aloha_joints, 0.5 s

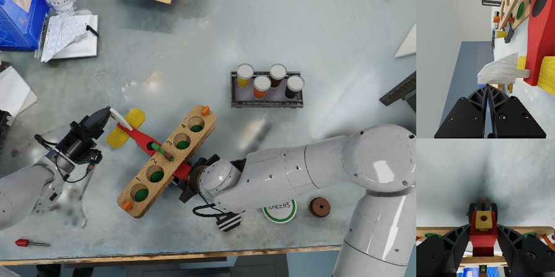R joints 24 -70 -44 -120 -51 -10 30, 357 55 100, 33 39 -86, -76 65 0, 40. L joints -20 -33 77 -90 2 -13 62, 519 259 187, 77 -63 0, -1 -1 -100, 5. Camera 120 6 1026, 34 -2 -94, -5 -100 0
[-0.345, -0.577, 1.346, -1.577, 0.030, -0.234, 1.083, 0.05, 0.412, -1.228, -0.774, -2.102, -0.891, -0.171, 0.525, 0.45]

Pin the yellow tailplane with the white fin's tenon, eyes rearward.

[-0.326, -0.585, 1.340, -1.567, 0.027, -0.230, 1.090, 0.00, 0.412, -1.228, -0.774, -2.102, -0.892, -0.171, 0.525, 0.00]
